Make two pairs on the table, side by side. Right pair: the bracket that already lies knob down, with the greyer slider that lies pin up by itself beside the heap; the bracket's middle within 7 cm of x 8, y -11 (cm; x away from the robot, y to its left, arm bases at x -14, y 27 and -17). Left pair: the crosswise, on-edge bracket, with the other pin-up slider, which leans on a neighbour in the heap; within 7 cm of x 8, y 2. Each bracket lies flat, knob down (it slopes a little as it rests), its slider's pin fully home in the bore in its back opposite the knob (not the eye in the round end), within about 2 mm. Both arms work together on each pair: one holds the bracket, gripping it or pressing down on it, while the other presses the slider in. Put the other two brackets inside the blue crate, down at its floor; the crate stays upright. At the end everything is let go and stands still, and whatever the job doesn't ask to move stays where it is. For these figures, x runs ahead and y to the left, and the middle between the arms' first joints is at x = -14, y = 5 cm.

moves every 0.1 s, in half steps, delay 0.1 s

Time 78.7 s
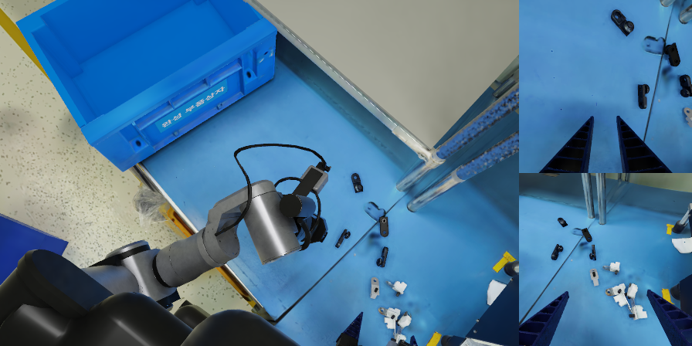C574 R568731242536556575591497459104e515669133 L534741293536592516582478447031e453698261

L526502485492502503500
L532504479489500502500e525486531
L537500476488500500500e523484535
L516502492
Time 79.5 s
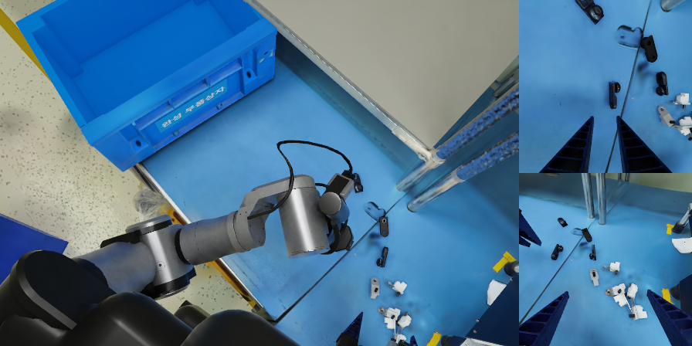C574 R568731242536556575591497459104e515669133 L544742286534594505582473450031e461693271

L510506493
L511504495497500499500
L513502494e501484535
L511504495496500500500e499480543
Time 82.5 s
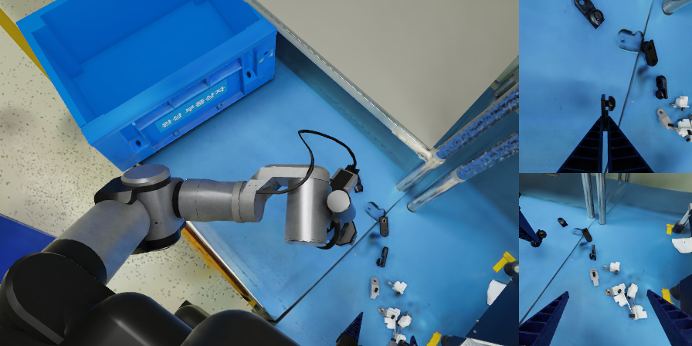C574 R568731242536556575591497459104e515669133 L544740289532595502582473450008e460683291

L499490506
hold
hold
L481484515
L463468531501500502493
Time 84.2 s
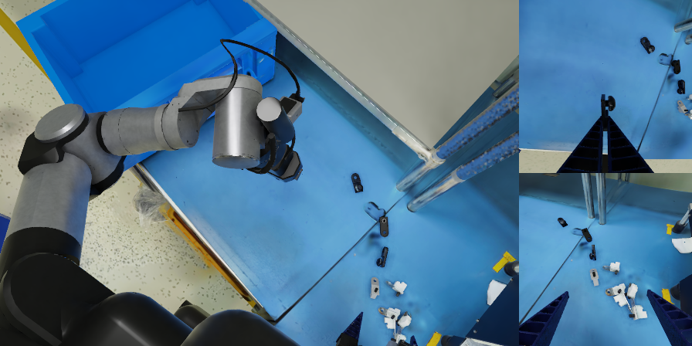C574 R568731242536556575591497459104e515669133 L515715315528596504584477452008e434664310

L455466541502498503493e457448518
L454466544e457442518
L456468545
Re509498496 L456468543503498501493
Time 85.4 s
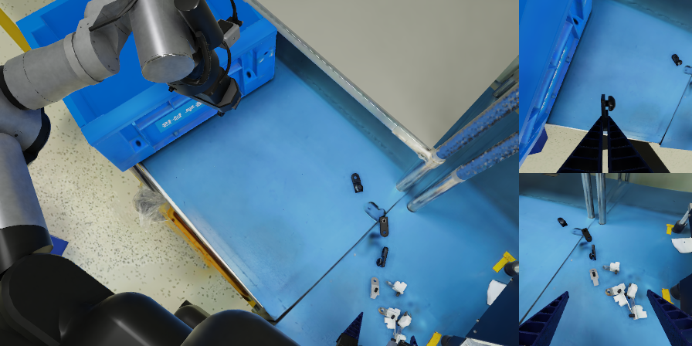C574 R568731242536556575591497459104e517669133 L486696341523597508587483453008e414641313

L451474546502496503493e480460494
L452476548503496505493
L453482545502496503493
L452482548502494503493
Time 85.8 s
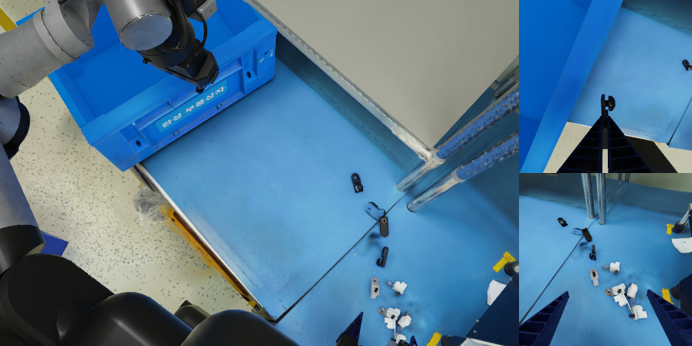C574 R568731242536556575591497459104e517669133 L478691349521597510588486455008e411635312

L450488549502494503493
L450492549502494503493
L448502548503494505493e491480497
L449510547505494504493e490484495
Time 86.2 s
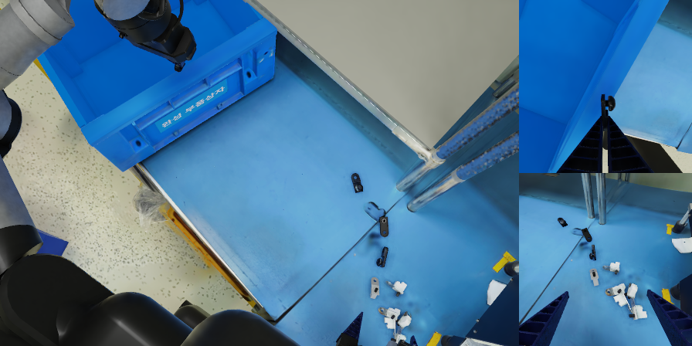C574 R568731242536556575591497459104e517669133 L466689360518598512590489457008e409632311

L450520544505494504493
L449528543505494504493
L450538537505494504493
L452542533505494504493
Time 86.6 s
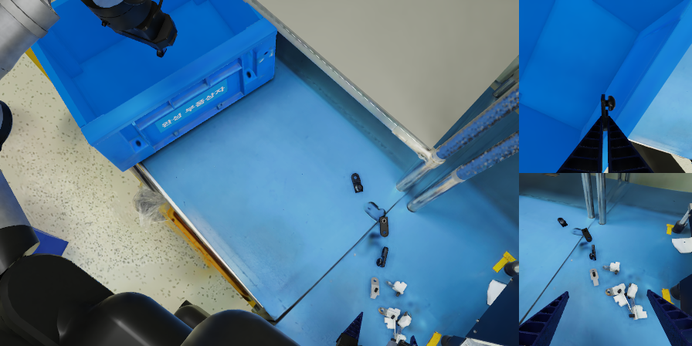C574 R568731242536556575591497459104e518669133 L457693370515597517591493460008e407631310

R506506524494490506489 L455548529504496502493
R511512550490478514489 L458552527506496501493
R520508564488472510483 L462556522506496501493
R523510561484474508488 L465558520504496502493
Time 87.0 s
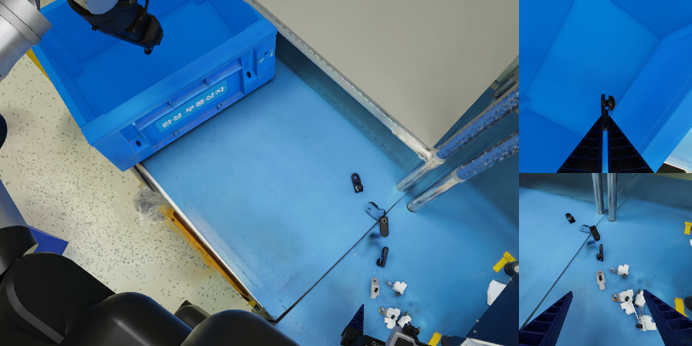C574 R568733248523563575595502469091e533674136 L448703376514597522593495463008e405634309

R521510562481476507483 L467562519504496502493
R520512564480476506488 L468564516506498501493
R515512564479478504483 L469564515504498502493
R513516561476480504488 L473566513504498502493
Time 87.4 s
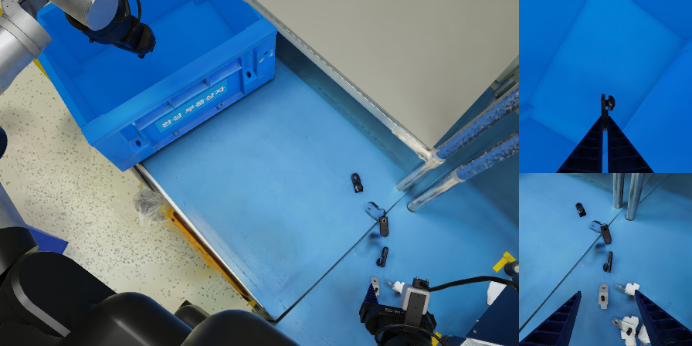C574 R571736261506574567599506485068e559681151 L441715381512596526594498465008e404638308

R511514562476482504483 L477566512503498501493
R511514562474484500488 L475568509503496501493
R510512563475484497487 L478568510
R508510564475484497492 L479568509501498502493
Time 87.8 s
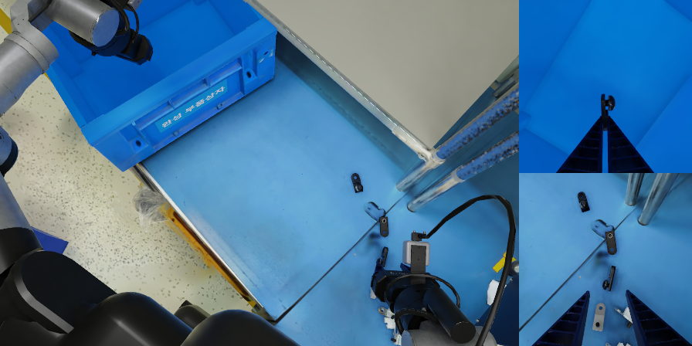C574 R573739271497584554600506496049e573683172 L437726383512595529594499466008e405644307

R509508558475488495500 L485564507
R508506549480492494500 L491554504
R503506538485492495500 L492542503503500501493
R501504521492496498500 L497522502e504520495
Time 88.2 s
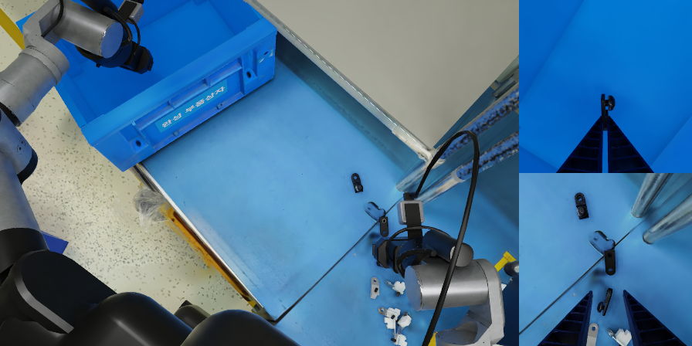C574 R575741284496593537600502505042e578681197 L434740385511595530594500467008e409652307

R500508514494498499500 L496522498
R501512513493498497500 L502522499
R500510514493496497500 L497522499
R500508512494496499500 L500520500
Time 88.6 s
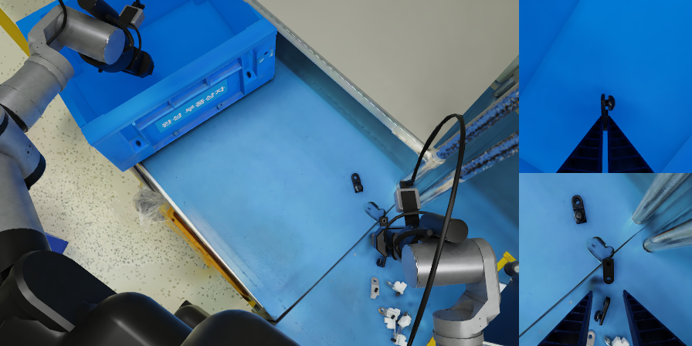C574 R575742288497594533600501506042e577680204 L433744385511595531594500467008e410655307

R498506508 L500516500
R497506507496500500500 L502514499
R498506508 L500512500
R501506509497498499500 L502512499
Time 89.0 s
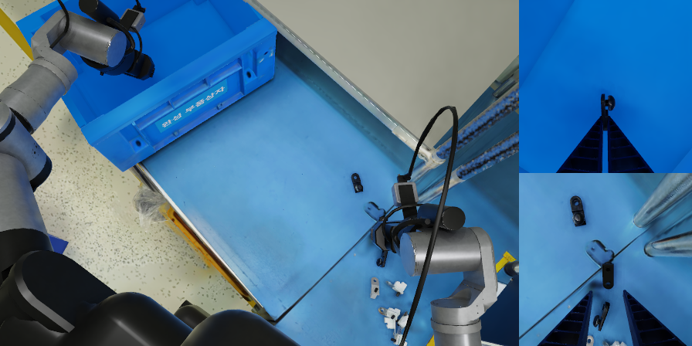C574 R576743289497595530600501507042e577679208 L433747385511595531594500467008e411656307

R500506507496498498500 L500512500
R499504506 L502510499
L502504499
hold
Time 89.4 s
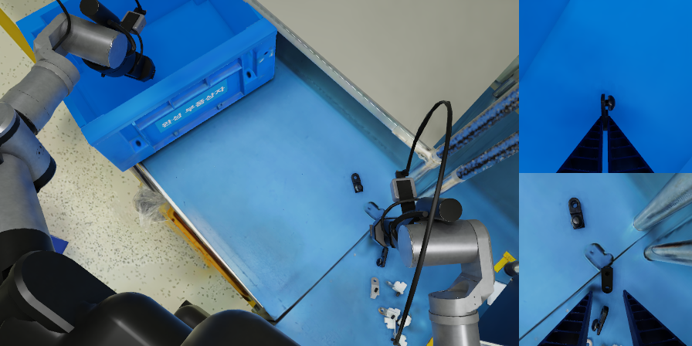C574 R576744291498596528600500508042e576678211 L433749385511595531594500467008e412657307

hold
hold
R499516498 L502502499500500500521
R499532498500502500500 L502502499500500500521
R497540499 L502500499500500500515
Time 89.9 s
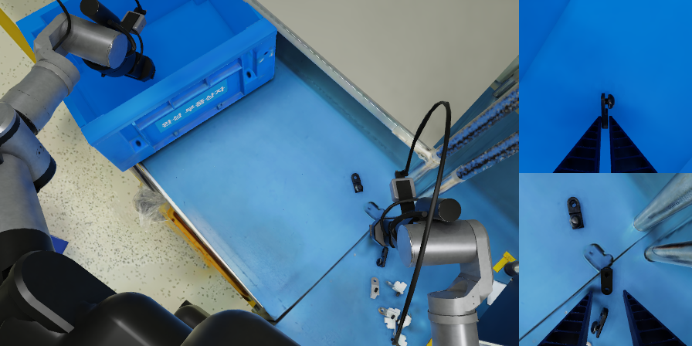C574 R576745291498596529600499508042e576678211 L433749385511595531594500467012e412657307

R496538505 L502498499
R499528506 L500486500
R500522504 L497476499
R500510504500500500460 L499456498
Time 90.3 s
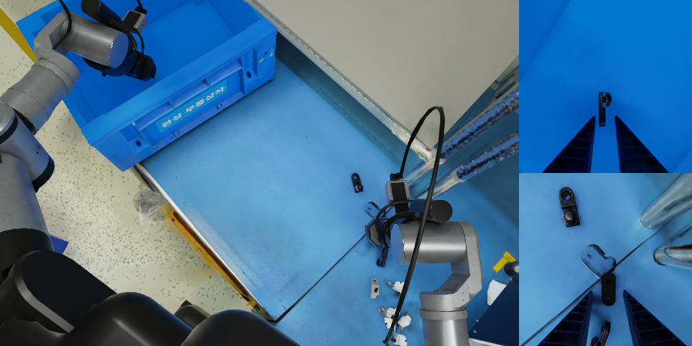C574 R576753292498596528600500507042e573680211 L434747385511595531594500467027e411656307

R498504501500500500460 L504442495
R500500500500500500475 L509436496497502499500
R498500501501500502483 L512440492
R498502501501500502483 L516438495
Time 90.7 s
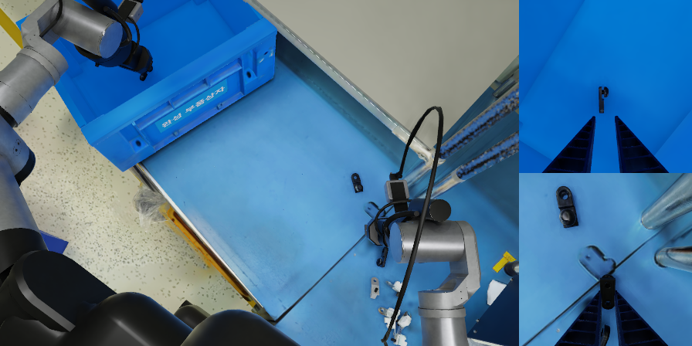C574 R576754292499596528600499507018e573680212 L434738384510595529594500467027e407651307

R500502500500500500483 L516438492497502499500
R501484497 L522436486
R501466494 L525428486496502498500
R503450493 L531422482494506499500
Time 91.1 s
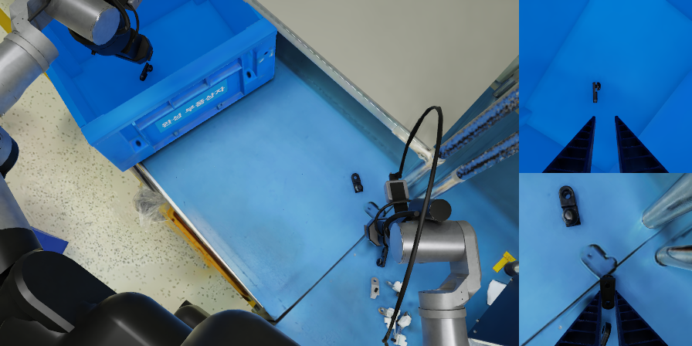C574 R575752292498596528600500507018e574680211 L438723382511596527594499467027e405643307

R503446491 L536418482494504499500
R502446489 L542418477494504499500
R501446487 L543420475494506499500
R500466493 L527452487e508494505
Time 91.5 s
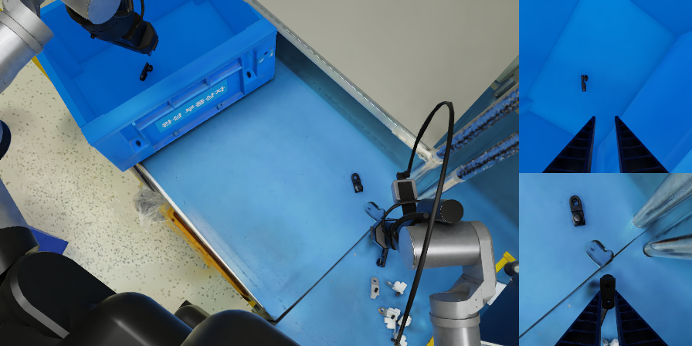C574 R576741289498596528600500507018e576678210 L446707376512597521593496464027e405637308

R500488500 L509484499e503506501
L501504497
hold
hold
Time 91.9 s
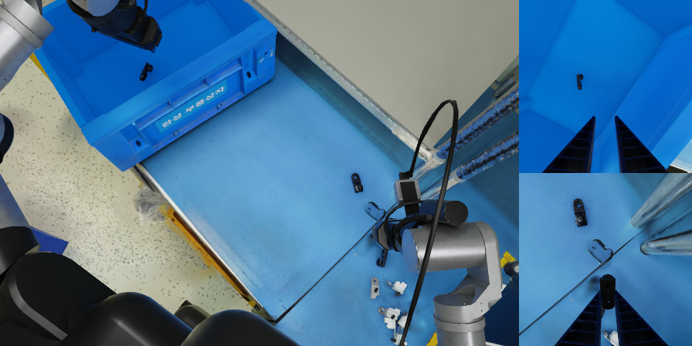C574 R576739289498596528600500507018e577678209 L448703376513597521593496463027e406636309

hold
R483490478500506514490
R467478457497512528490
R467474450495514529490
R464474452495516529490
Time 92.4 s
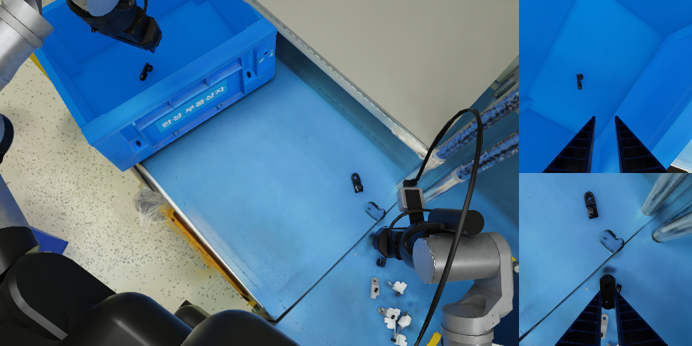C574 R571736283487595527599513502018e578678205 L448703376513597521593496463027e405636309

R464476452492518529490e522488464
R466476455490520528490e528480465
R471480459486522523490
R469482463484524523490
